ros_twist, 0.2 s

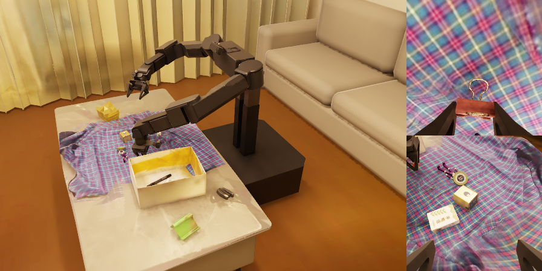R 611 -229 183, 60 62 -50, 72 -70 0, 76. L 686 144 36, 0 0 -100, 57 82 0, 33. Base. Camera 1026 1648 1200, -34 -75 -56, -91 41 0

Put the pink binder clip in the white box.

right_twist: {linear: {x: 0.000, y: 0.000, z: 0.000}, angular: {x: 0.00, y: 0.00, z: 0.00}}
right_gripper: {position: 0.077}
left_twist: {linear: {x: -0.009, y: -0.004, z: 0.018}, angular: {x: 0.00, y: 0.01, z: -0.01}}
left_gripper: {position: 0.028}
cmd_vel: {linear: {x: 0.000, y: 0.000}, angular: {z: 0.00}}
